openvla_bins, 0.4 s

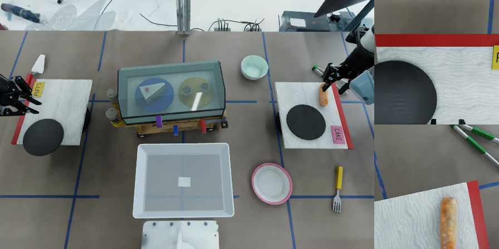R 509 -123 712, -4 50 86, 97 21 -8, 54. L -516 -60 692, 21 35 91, 2 -94 35, 31. Camera 811, 0 -35 -94

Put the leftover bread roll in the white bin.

127 127 128 129 127 128 158 128 128 128 128 128 128 87
